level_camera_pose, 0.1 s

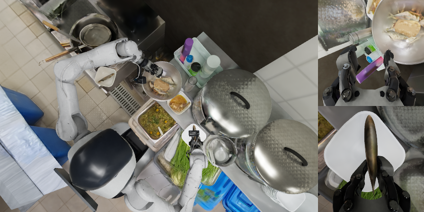R 267 1287 -55, 11 84 53, 99 -15 2, 18. L -5 1052 344, 63 71 -32, -66 70 27, 56. Camera 1348, 1 99 14, 100 -1 0
R567822236511584553599485502018 L499763336563571468434570527056

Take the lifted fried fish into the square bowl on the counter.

R566823236511584553599486503015
